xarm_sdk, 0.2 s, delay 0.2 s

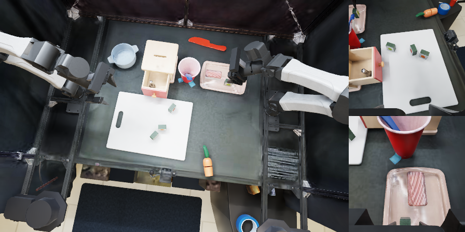R 120 -250 67, 8 65 -75, 100 -9 2, 38. L -57 238 210, -15 -68 -72, -98 21 0, 74. Camera -294 -23 954, 23 1 -97, 9 -100 1
right.set_servo_cartesian([120.4, -250.0, 67.0, 178.2, -41.2, 85.9])
right.set_gripper_position(436)
left.set_servo_cartesian([-56.7, 237.9, 209.7, -179.9, -44.2, -102.2])
left.set_gripper_position(849)

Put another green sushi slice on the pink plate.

right.set_servo_cartesian([71.9, -215.7, 90.6, 180.1, -36.8, 86.9])
right.set_gripper_position(593)
left.set_servo_cartesian([-56.6, 238.1, 209.6, -179.9, -44.1, -102.2])
left.set_gripper_position(850)
